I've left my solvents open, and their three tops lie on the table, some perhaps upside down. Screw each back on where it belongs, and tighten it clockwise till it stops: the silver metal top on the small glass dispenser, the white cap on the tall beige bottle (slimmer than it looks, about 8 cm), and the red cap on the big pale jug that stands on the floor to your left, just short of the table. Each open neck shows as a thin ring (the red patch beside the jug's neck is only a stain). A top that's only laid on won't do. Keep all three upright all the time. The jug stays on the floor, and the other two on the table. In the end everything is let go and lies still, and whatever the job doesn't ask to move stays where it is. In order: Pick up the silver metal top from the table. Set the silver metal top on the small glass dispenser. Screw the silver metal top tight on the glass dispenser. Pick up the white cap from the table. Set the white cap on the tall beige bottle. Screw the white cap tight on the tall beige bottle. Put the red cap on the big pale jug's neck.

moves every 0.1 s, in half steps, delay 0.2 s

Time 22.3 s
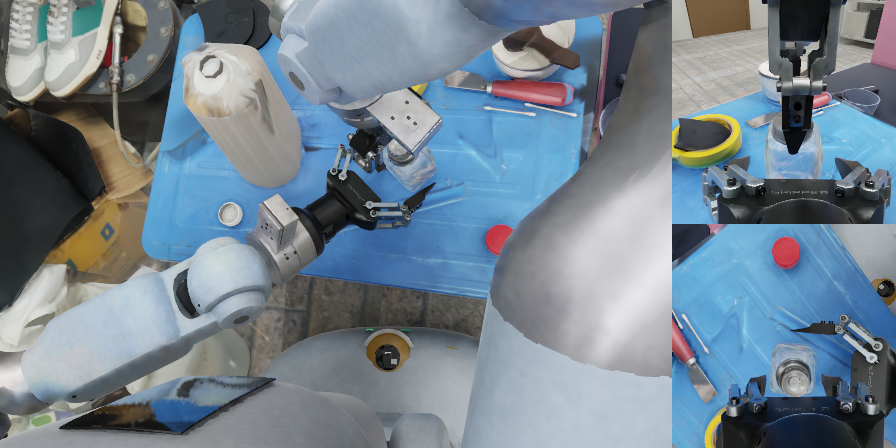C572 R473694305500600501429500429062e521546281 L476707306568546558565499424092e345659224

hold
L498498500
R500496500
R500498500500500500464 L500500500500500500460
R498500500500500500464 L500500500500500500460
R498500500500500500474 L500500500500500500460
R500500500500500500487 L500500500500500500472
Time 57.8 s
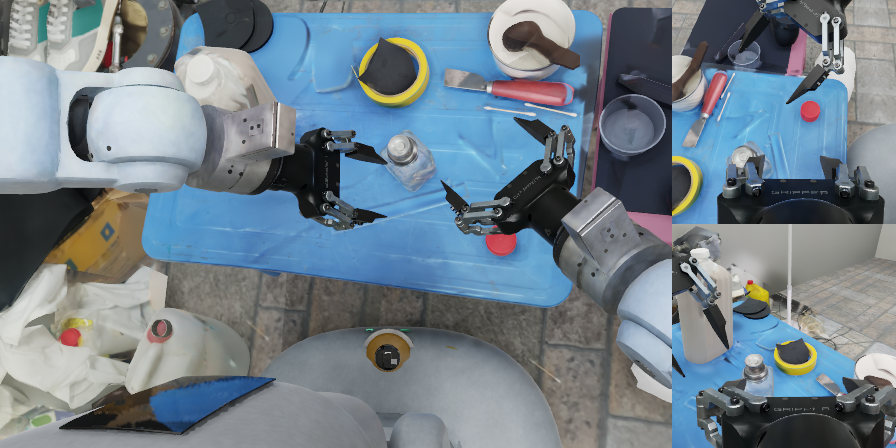C572 R503676297453553570582497557103e589578198 L475681285550586502504500400062e365564284

R621508446492536492500 L579562448492464508500e617576552
R612508454494534494500 L572564464497462514500
R600510461494532496500 L567566472497462516500
R565512477496520498500 L549550485499474512500e577598514
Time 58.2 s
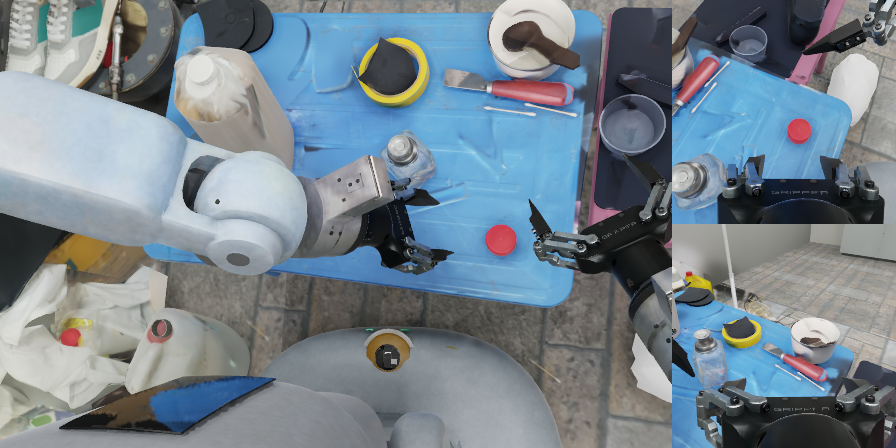C572 R528676287474557578594496535103e584561191 L489694276543590511531496405062e383580294

R536510490498510498500 L534536494500486508500e534592504
R516506497 L516518497498492502500
R506504498 L510504493
R504504498
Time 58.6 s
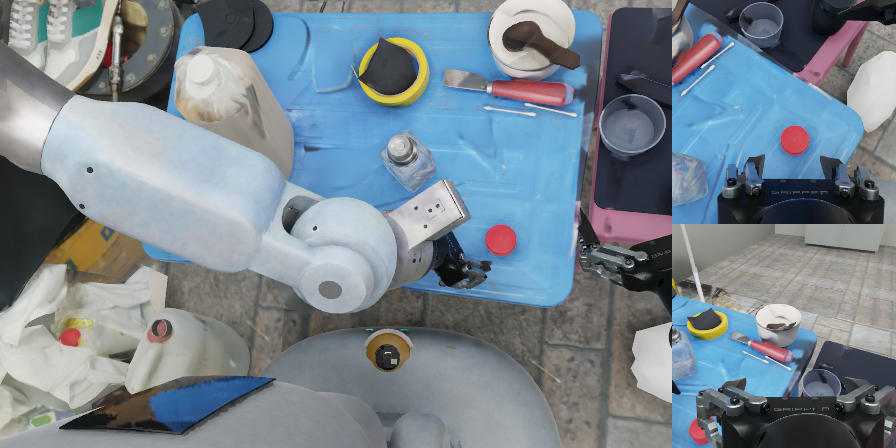C572 R536677284482558579597495525103e582557189 L496701274535593516544499410062e396593296

R504504498
R502502498
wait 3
L506512504
L510522505
L516546505e508562494
